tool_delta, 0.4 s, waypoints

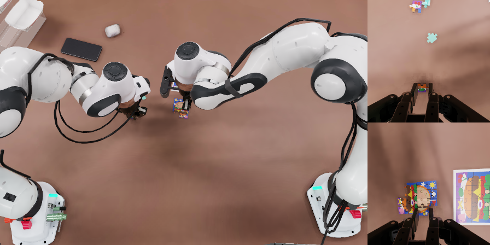R 20 1279 546, -1 100 -6, 16 6 99, 22. L -198 1275 495, 0 100 0, 96 0 -26, 19. Camera 1302, 0 94 34, 100 0 0

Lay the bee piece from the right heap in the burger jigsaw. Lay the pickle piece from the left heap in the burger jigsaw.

R497499499499500500499 L499500501501500500499
